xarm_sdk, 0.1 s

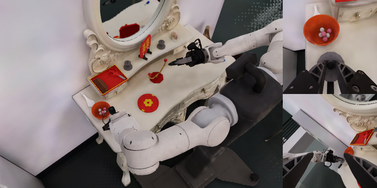R 358 6 410, 32 94 9, 59 -12 -80, 74. L 386 389 196, 50 -10 -86, -18 -98 1, 16. Camera -124 614 1357, 41 -33 -85, -63 -77 0
right.set_servo_cartesian([358.4, 5.8, 410.3, -83.4, -36.5, -22.9])
right.set_gripper_position(765)
left.set_servo_cartesian([385.9, 388.8, 196.1, 179.7, -30.3, -10.2])
left.set_gripper_position(163)

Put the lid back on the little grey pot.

right.set_servo_cartesian([358.5, 5.8, 410.3, -83.4, -36.5, -22.9])
right.set_gripper_position(772)
left.set_servo_cartesian([385.0, 389.4, 193.0, 179.7, -30.3, -10.2])
left.set_gripper_position(0)
